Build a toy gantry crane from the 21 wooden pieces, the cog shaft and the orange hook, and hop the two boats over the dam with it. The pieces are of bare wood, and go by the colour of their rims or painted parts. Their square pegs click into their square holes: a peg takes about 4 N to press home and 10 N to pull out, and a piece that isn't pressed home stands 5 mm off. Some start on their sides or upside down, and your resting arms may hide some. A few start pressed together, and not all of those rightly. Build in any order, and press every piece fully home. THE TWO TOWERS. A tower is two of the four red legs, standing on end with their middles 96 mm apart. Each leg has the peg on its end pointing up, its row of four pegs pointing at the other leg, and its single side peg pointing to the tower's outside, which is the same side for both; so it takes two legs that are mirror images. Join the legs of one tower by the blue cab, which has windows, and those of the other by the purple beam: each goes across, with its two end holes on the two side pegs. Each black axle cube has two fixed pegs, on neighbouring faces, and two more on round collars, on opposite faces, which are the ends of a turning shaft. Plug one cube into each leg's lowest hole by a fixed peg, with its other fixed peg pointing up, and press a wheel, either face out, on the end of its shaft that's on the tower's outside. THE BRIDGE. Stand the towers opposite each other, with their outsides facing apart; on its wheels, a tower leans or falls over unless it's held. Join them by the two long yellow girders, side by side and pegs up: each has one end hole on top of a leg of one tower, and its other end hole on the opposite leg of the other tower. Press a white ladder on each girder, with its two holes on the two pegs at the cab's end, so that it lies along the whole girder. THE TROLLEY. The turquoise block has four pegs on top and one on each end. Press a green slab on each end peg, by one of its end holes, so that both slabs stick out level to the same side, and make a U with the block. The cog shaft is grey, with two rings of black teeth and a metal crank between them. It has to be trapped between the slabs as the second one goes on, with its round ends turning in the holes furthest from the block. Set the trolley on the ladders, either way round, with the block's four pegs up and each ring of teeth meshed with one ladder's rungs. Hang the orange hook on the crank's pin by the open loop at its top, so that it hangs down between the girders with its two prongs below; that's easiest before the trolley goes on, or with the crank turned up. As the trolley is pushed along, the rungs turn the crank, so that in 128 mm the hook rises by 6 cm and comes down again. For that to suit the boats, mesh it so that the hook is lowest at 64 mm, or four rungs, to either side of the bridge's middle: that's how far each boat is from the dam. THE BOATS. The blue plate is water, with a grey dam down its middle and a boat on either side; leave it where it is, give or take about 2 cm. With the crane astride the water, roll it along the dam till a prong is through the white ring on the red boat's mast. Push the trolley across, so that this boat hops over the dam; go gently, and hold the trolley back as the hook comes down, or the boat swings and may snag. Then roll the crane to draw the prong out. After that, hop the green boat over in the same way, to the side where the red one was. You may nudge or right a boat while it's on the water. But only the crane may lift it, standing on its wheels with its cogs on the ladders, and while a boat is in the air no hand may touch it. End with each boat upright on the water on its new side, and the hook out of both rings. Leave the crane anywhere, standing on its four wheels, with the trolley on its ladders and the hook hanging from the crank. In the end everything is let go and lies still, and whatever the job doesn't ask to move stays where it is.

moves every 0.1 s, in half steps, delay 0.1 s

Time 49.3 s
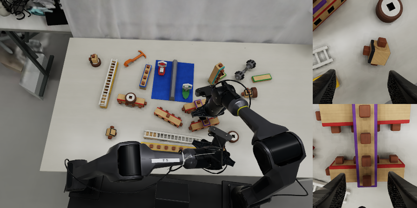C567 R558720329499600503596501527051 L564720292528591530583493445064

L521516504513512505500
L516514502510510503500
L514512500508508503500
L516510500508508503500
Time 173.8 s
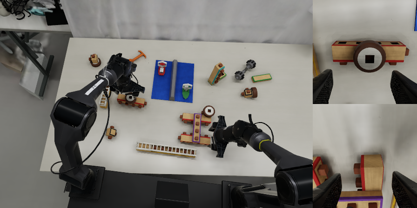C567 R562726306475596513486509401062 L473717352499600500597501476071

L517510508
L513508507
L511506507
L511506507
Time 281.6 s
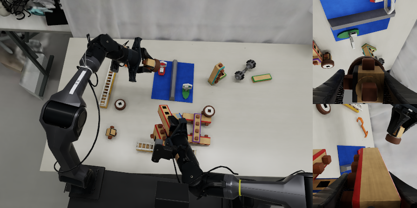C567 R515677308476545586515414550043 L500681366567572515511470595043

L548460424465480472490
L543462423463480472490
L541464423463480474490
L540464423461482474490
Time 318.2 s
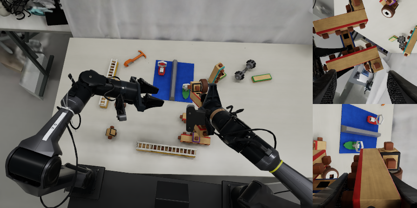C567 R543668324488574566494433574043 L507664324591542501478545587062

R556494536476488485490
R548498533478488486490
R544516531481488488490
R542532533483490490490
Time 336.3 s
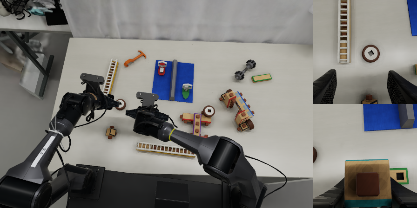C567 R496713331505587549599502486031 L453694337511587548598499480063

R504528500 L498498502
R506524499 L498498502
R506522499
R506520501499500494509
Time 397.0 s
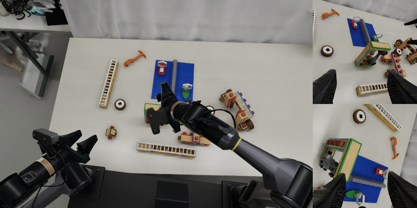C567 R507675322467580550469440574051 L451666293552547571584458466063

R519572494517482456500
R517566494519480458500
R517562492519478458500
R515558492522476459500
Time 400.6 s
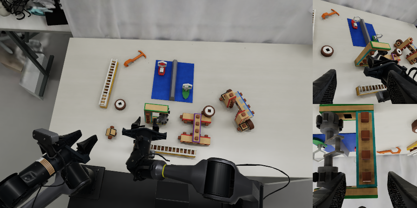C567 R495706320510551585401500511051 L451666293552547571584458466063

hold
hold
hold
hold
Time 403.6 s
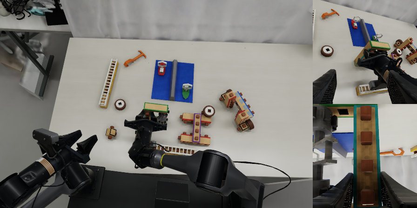C567 R496711330509550586401501510031 L451666293552547571584458466063

hold
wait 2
R502478500 L509518507487494508515
R506454501 L518534514474488515515
R515430506500498498490 L520546520464484518508
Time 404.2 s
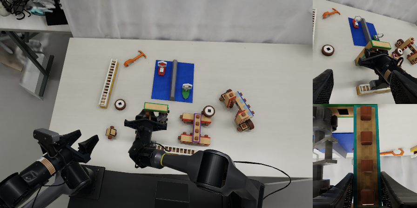C567 R496711331508552585400500510031 L452668294548553570587459471077

R525408511 L520550520462484518500
R528412513506498497490 L514538513471486513500
R536410516507498495490 L509536511471486509500
R542410517507498495490 L512538513471488509500
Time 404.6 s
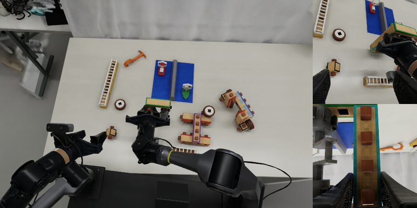C567 R499701332506553584400499508031 L454675297537568563592463486078

R542412515507498495490 L512536513471488507500
R548406515509498495490 L508538513469484508500
R552404514509498495490 L506540513468482506500
R550412512507498495490 L503538512470484503500
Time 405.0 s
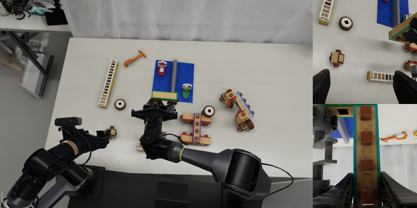C567 R505690335505552585400500506031 L456681300530579554594466499078

R553412510509498495490 L501540510468484502500
R557410508509498495490 L501542512468484502500
R553416506509498495490 L503538510470486501500
R557414506509498495490 L501536510470486499500
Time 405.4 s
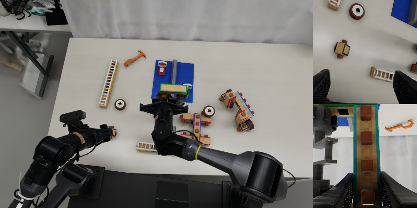C567 R513679337504550587400500504031 L456687302524587542594467514078

R561414503509498495490 L501536510470484497500
R558420499509498493490 L501532508473484497500
R562420499511498493490 L499534508471484495500
R566420496511496493490 L497536510469482495500
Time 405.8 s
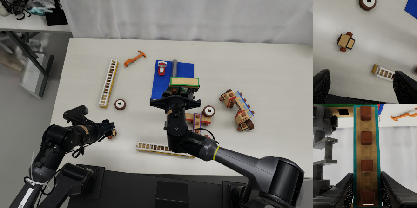C567 R521669337503547588400502503031 L456692303522592531591469527078

R562426495511496495490 L499534508471484495500
R568428496510500497490 L499534506471482493500
R574432496508504501490 L497534508471480491500
R568440496506504501490 L499532506473482493500
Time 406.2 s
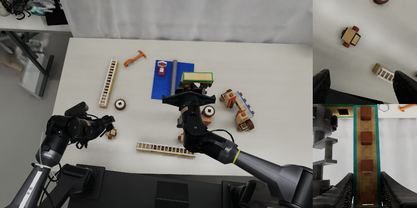C567 R530662337502544590400502502031 L455696305522595520587471540078

R561466505499512510490 L497534506471480489500
R554488514492518521490 L495538509466476488500
R548504519487524530490 L493542509464472484500
R545506521486526534490 L495544507462472482500
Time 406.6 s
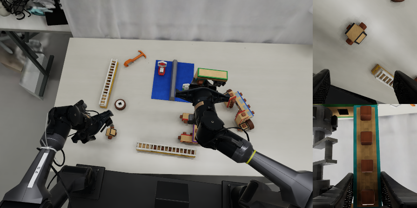C567 R542661339507549587401493512031 L454703308527596506577475558078

R541502522488528536490 L495542507463470480500
R537502522490528537490 L495540507465470480500
R533502522490528537490 L495538509467470478500
R531502523490528539490 L493538509467468478500
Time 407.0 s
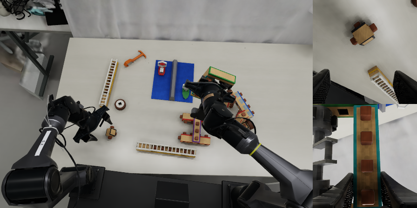C567 R549665342510559580408475530031 L452710310537593493562481576078

R529498523492528539490 L493536509469468475500
R529498523494528539490 L491536509471466475500
R527494523496528539490 L491534507473466475500
R527492523496528539490 L493534507473466475500
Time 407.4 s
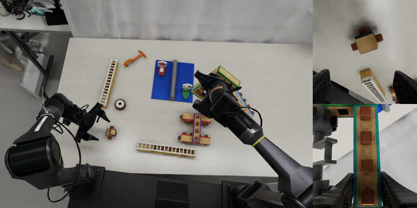C567 R555669346511566574422460547031 L450716312550585488544487589078

R525488523499528540490 L493534507473466475500
R525488525501528540490 L491534509475466473500
R525486525501528540490 L499540506477466472500
R525484525503528540490 L509546505479466474500
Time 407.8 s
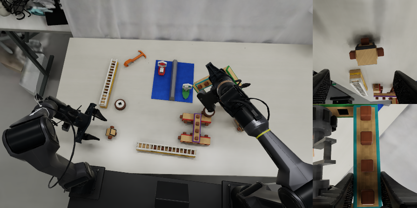C567 R561671349510571570441447562031 L447722314564576489523495597078

R525480527505530542490 L512532501486478481500
R525476527505530542490 L513514492491488489500
R525474529507530542490 L511502489493496493500
R525472529507528542490 L511500487493500493500
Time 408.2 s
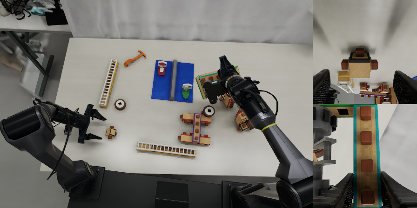C567 R568672353508573568466438571031 L448726316569572492513498599078

R527470529509528541490 L511500487493500495500
R528468531511530541490 L511498487493500495500
R527466529512528539490 L511498489495500494500
R523464528512524535490 L509498491495500494500
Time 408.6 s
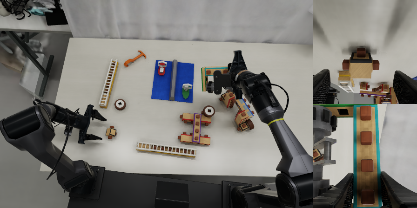C567 R574672356505574567493433574031 L448727315569572492513499599078

R517464524511520529490 L507496493
R512464521511516525490 L504496496
R508464519512512521490
R506464517512510517490
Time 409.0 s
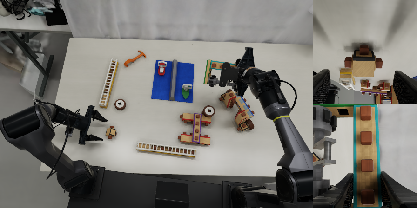C567 R578671359504573568508432573031 L449726314570570491513500599078

R504464518512510517490
R504464518512510517490
R506464517512510517490
R500464514512506513490
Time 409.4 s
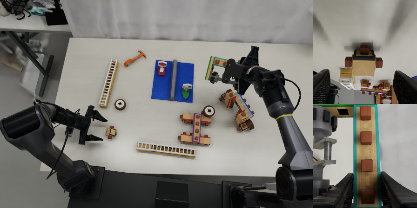C567 R581671360503573569518432571031 L449726314571570491513500599078

R495464513511502509490
R491466511511500505490
R491466509508500503490
R491466509508500503490
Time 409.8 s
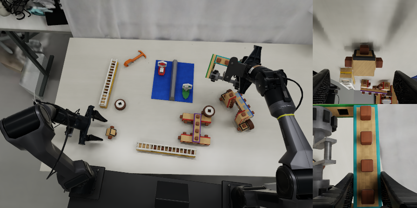C567 R582670360503572569521432570031 L449726314571570491513500599078

R489468509508500503490
R491476505506498503490
R492486501
R494490499
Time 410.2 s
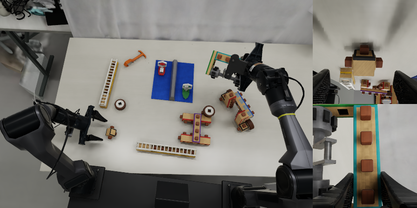C567 R581668362502570571523430568031 L449726314571570491513500599078

R496492498
R498492500
R498494498
R500496498
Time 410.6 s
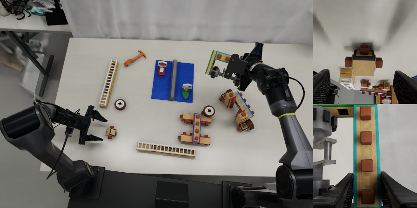C567 R581667362502570571522430568031 L449726314571570491513500599078

hold
hold
hold
hold
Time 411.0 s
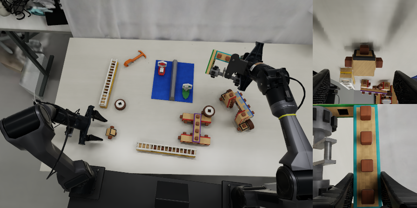C567 R581666362502570572522430568031 L449726314571570491513500599078

R517496508503512512490
R536490516507522523490
R551486522510530533490
R561480525512534537490
R563482527512534539490
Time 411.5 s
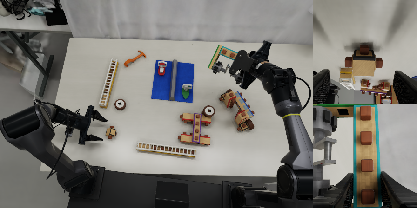C567 R587664364501567575540431561031 L449726314571570491513500599078

R563484527512534539490
R567484527512534539490
R569484524512536537490
R575502522508536537490
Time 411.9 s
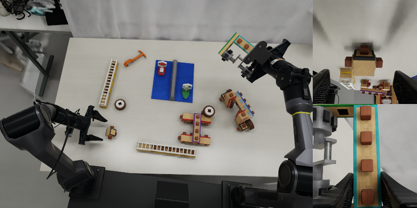C567 R597661367502562578563438547031 L449726314571570491513500599078

R579522521504536538490
R572552516498530532490
R562570511491524529490
R547572505489520523490
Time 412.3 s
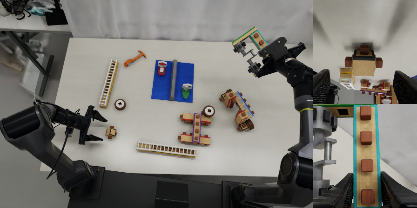C567 R607664369505562579578449535031 L449726314571570491513500599078

R542580499486518522490
R544586495484518522490
R542582495486518520490
R543584491486518522490
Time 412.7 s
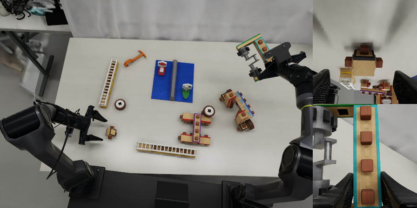C567 R614675369505568574586460531031 L449726314571570491513500599078

R543586489486520522490
R541580487486520522490
R540582483486520522490
R540586479486520522490
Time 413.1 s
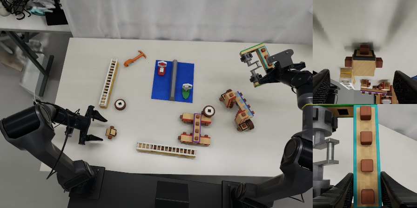C567 R620688367504573568593472525031 L449726314571570491513500599078

R538582480486520522490
R537584476486520522490
R537586472485522524490
R533580470486520522490
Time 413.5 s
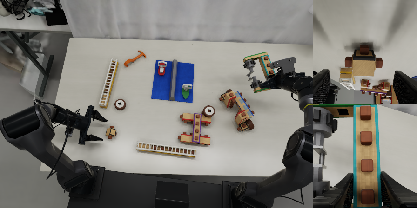C567 R626699364503578563597483516031 L449726314571570491513500599078

R532584466487522524490
R530586462487524524490
R528582465487522524490
R526584461487522524490
